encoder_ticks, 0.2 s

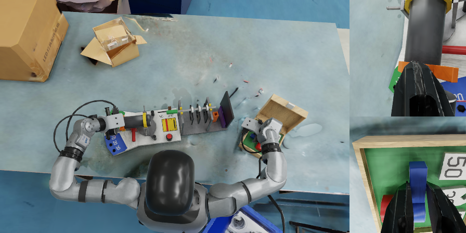R joints -55 -75 51 21 6 31 71, 286 -343 55, 7 -3 -100, 87 -48 8, 16. L joints -106 111 -108 -10 -43 -1 -45, 284 235 142, 48 -47 -74, -88 -28 -39, 0. Camera -30 9 983, 38 1 -92, 8 -100 2
1423,1192,2628,2289,2121,2405,2861,16,840,3316,822,1939,1558,2034,1531,0

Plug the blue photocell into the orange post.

1404,1187,2620,2297,2119,2407,2865,0,845,3317,818,1938,1561,2045,1531,0
